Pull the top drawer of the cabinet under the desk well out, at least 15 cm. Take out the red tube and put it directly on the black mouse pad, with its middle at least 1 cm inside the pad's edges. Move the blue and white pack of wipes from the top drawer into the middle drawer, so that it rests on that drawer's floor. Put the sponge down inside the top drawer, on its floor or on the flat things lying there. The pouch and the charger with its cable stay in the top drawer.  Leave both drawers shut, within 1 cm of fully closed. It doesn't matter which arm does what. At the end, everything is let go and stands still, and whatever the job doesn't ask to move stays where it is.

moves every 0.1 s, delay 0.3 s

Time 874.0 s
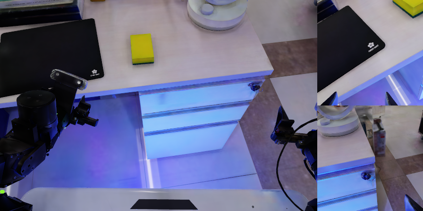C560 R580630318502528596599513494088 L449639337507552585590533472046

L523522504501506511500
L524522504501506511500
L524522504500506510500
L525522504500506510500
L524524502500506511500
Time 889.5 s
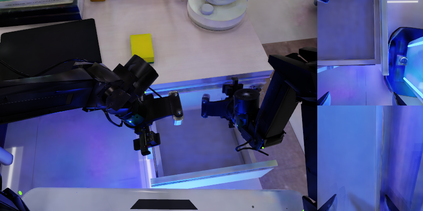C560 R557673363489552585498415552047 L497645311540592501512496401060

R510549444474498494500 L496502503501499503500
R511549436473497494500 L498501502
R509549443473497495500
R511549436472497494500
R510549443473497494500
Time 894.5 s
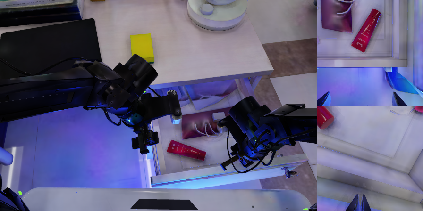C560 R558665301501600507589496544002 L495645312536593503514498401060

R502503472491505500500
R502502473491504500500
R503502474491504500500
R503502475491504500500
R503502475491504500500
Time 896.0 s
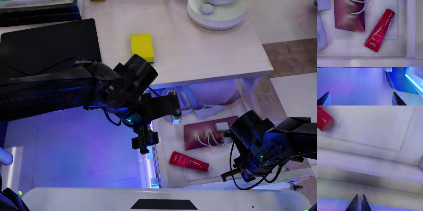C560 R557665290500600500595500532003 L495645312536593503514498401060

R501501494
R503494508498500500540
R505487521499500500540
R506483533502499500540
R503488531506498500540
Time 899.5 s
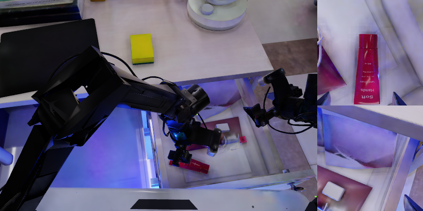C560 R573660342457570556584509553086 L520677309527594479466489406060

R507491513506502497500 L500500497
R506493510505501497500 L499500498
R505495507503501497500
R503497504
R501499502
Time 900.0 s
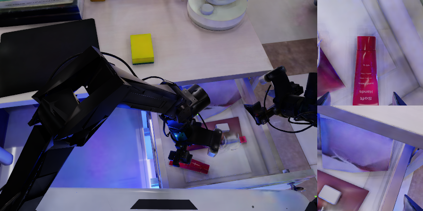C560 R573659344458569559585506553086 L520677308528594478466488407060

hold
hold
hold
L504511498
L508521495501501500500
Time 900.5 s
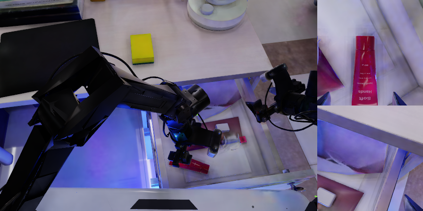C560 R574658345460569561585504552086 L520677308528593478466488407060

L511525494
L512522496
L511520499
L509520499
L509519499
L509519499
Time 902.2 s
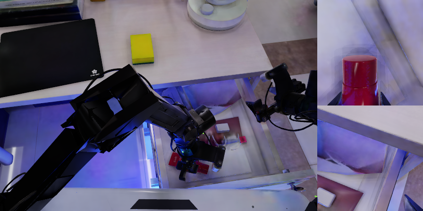C560 R574658345460569561585504552086 L525687304527594477464488407035

L497486500
L497499499
hold
hold
hold
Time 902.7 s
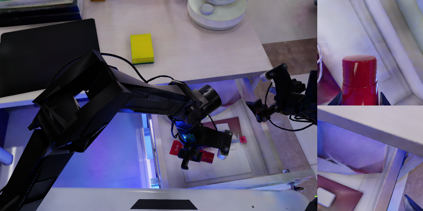C560 R574658345460569561585504552086 L525672305527593478465488407035

L494486503
L489472505
L487462508
L491475505
L488478505
L484474507500499500490
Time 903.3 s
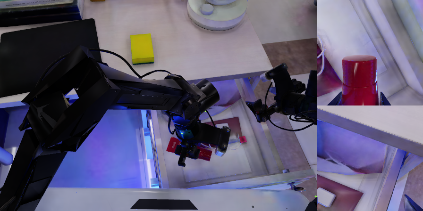C560 R574658345460569561585504552086 L521664307527594478465488407035

L483469510
L482475511500491499490
L481481511499484500490
L480484514499479500490
L479486518500478500490
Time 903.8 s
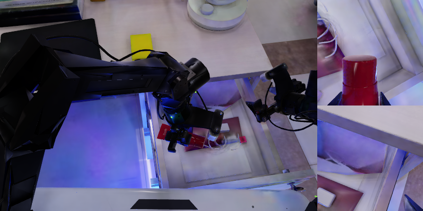C560 R574658345460569561585504552086 L515654311528594479467489406035

L478487519501478500490
L478488520501478499490
R486506499501499502500 L478488520501478499490
R473512499502498504500 L478489520501478500490
R478509499501499504500 L487492513501485500490
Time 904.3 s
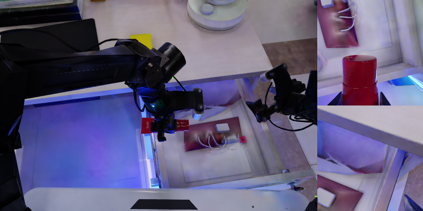C560 R574658345460569561585504552086 L505646317533594489501488401035

R479508501502500504500 L487493513501485499490
R472511501503499505500 L483492515500482499490
R478509499501499504500 L487493514501486500490
R478507502502500504500 L487494515501486500490
R472511502503500505500 L483494516501483499490
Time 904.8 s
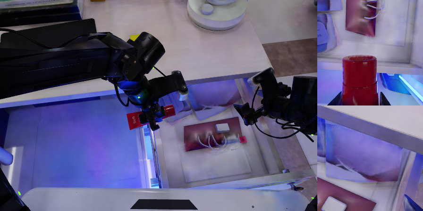C560 R563664345454565560583507555086 L497643324534594499529488405035

R478509499502499504500 L486494515501486499490
R480506501502500504500 L484494518502486500490
R474509501503500504500 L478493521501484500490
R477508499502499504500 L480494519502487500490
R482505501502500504500 L480495519501489500490
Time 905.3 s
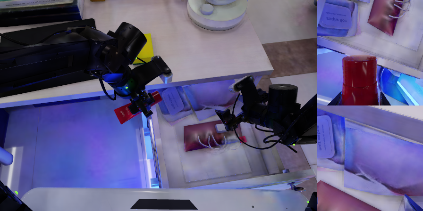C560 R552668345450561561582510557086 L490641329534594506548488413035

R482506502502500504500 L478496522501490499490
R477509499502499504500 L471495527501487499490
R485505500 L483497518501492500490
R485504500501500503500 L484499518500493500490
R481507500501500503500 L479500522500491500490
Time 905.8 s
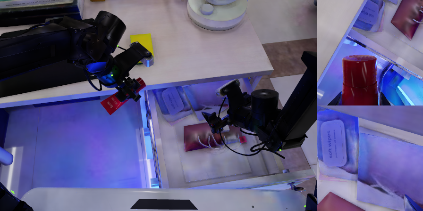C560 R541674345445557561579513559086 L479639340531594514565490425035

R477510498501499503500 L471500528500488500490
R486506499501500503500 L482500519501492500490
R495501500 L482500518501492500490
L478500523501490500490
L471500529501488500490
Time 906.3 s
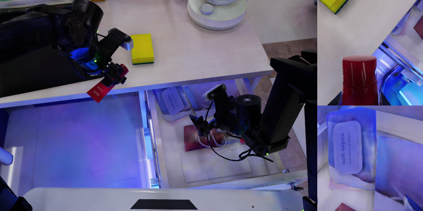C560 R533677344442554561578515561086 L469639349529594518575490434035

L481500520501492500490
L482500518500492500490
L478500523500490500490
L471500528501488500490
L480500518501492500490
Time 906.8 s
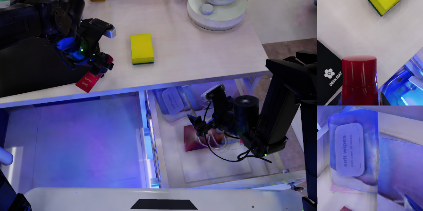C560 R533677345442553561578516560086 L460639358526594521583490445035

L481502518500492500490
L478503523500490500490
L473504527501487500490
L481503518501491501490
L488508514501495500490
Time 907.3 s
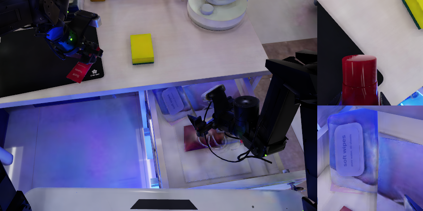C560 R533677345442553562578516560086 L451640368523594525589489456035

L491512514
L490513515
L494506511
L498504509
L499505508
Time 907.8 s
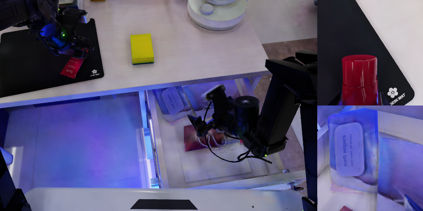C560 R533677345442553562578516560086 L442646375520594526594489467035

L499508508
L498507508
L499506507
L499505507
L499505507
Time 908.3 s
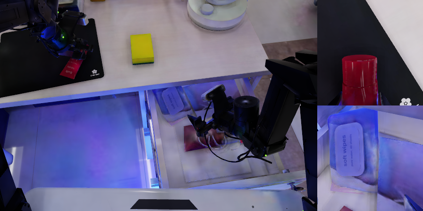C560 R533677345442553562578516560086 L441649377520594526594489466035

L499504506
L499500506501500500524
L500499505501500500524
L500499503501500500517
hold
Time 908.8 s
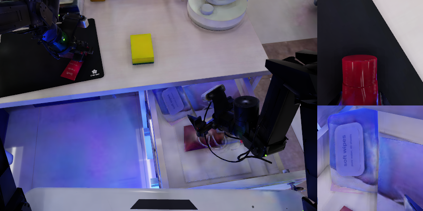C560 R533677345442553562578516560086 L440651378520594527594489466041

hold
hold
hold
hold
hold
hold
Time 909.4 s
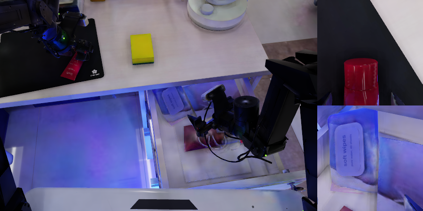C560 R533677345442553562578516560086 L440651379520594527594490466058

hold
R490500510504499501500 L500485498500498501513
R479500520508497502500 L501470496500495501513
R483499516507498501500 L500473497501495501507
R484499517507498501500 L507472498501494501519
R479500522509497502500 L512471495499492502518
R477499522509497501500 L525474495500490503510
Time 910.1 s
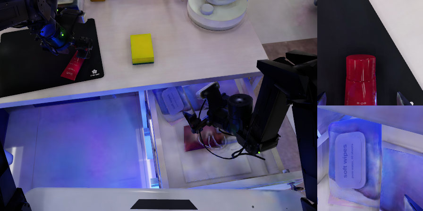C560 R528678349440549563577514563086 L441646378519594528594490469070

R480498519507497500500 L532483497501489503500
R488499514504498500500 L525494497500491502500
R489502513502498499500 L524496498500491502500
R487503514501498499500 L527496500501490502500
R488501511 L525498500500492502500
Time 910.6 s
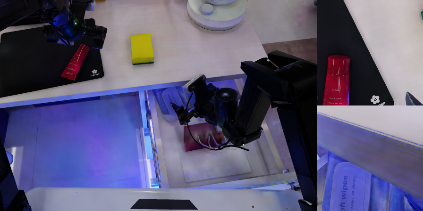C560 R518677360436539566573507568086 L453637377514594530598492479087

R489503510 L527500499500492502500
R487504512 L527499499500489503500
R489503510 L524498499500491503500
R492503504 L526499498500492502500
R493503500 L527499499500490503500
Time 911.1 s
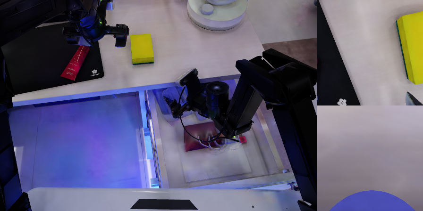C560 R513678365434538565572506569086 L465637378508595532599495490087

R494502499 L523499499500492503500
R495501498500499500500 L526499497500492503500
R494501496500497500500 L526499499501489503500
R493501495500497500500 L522499498501491503500
R495500489499494500500 L510499497500495502500
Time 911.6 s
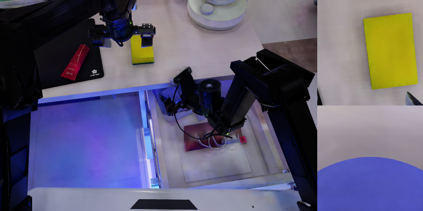C560 R510679367435539566573505568086 L481637378502595532600497501087

R497500483498491501500 L497498500500496502500
R500499478497489501500 L493497502501497502500
R500496477497489501500 L495498501
R498496484498491501500 L496499501
R498496487499493502500 L496499501
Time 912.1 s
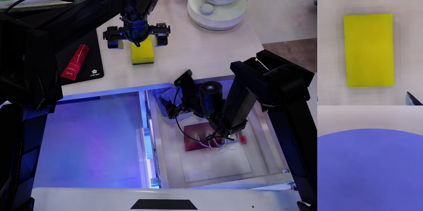C560 R511680363432540561569507572086 L488637377499595532600498507087

R499496487499494501500 L497499500
R499496486499495501500 L498499500
R497496491500496501500
R497496492500496501500
R497496491500495501500
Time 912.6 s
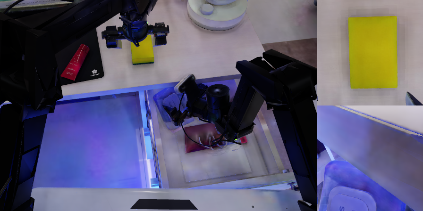C560 R512680357428542556564509576086 L487637378497594533600500508087

R498496490500495501500
R498496489500495502500
R498496490500496502500
R497496494500496501500
R497496497500497501500
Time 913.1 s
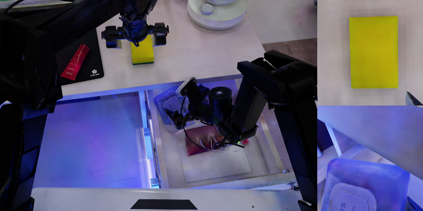C560 R513680354427542554562510577086 L487637377497594533600500508087

R497496497500497501500
R496496497500497501500
R496496498500497501500
R497496498500497501500
R497497498
R497497498
